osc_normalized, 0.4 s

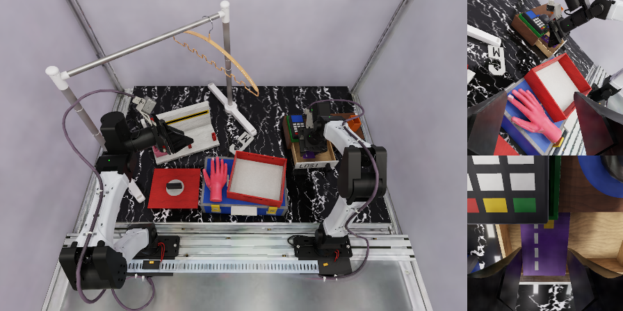R 365 -294 55, 31 1 -95, 7 -100 1, 50. L 274 168 300, 53 -84 -13, -68 -51 53, 78. Camera -171 12 947, 50 0 -86, 0 -100 0

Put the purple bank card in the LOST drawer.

[-0.023, -0.006, -0.056, 0.001, 0.021, 0.012, 0.14, 0.000, 0.000, 0.000, 0.000, 0.000, 0.000, -0.81]
